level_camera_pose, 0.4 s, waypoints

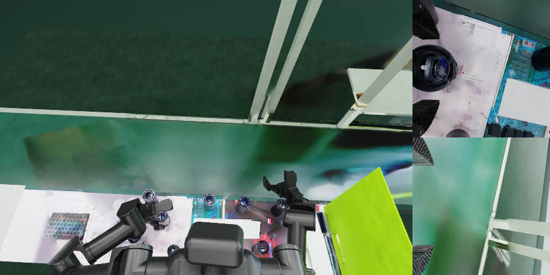R 367 1283 479, -21 58 79, 96 -2 28, 105. L -217 1362 272, 25 97 6, 25 0 -97, 86. Camera 1489, 1 88 48, 100 -1 0
R592821370479558579596498528105 L446841318525597506525500403086

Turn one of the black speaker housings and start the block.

L446841318525597506525500403082
